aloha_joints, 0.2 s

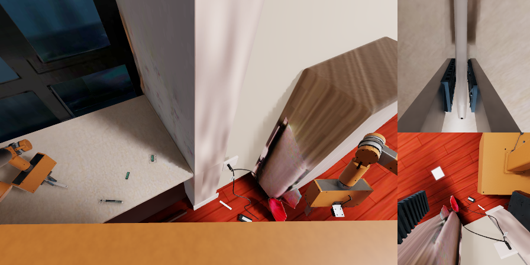R joints 134 -34 -144 -107 76 103 -137, 228 -430 242, -24 0 -97, -1 100 0, 88. L joints -124 -59 121 -13 -57 50 -44, 430 746 39, 1 0 -100, 97 -26 0, 12. Torso joints 260. Base. Camera 60 1 951, 59 0 -81, -1 -100 -1
[-2.166, -1.032, 2.118, -0.235, -1.003, 0.880, -0.773, 0.14, 2.340, -0.587, -2.509, -1.874, 1.327, 1.798, -2.387, 1.00, 0.260, 0.000, 0.000, 0.000]

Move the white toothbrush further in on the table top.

[-2.183, -1.022, 2.123, -0.235, -1.005, 0.889, -0.769, 0.00, 2.362, -0.578, -2.487, -1.902, 1.360, 1.838, -2.365, 1.00, 0.244, 0.000, 0.000, 0.000]
